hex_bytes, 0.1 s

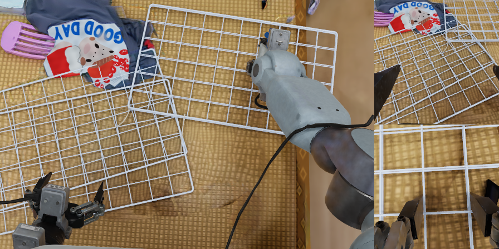R 198 1188 538, 6 90 43, 99 1 -16, 52. L -213 968 209, 15 59 80, 98 0 -19, 101. Camera 1203, 0 95 31, 100 0 0

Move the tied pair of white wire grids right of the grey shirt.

8007FC800800800800E34800800800800800800000
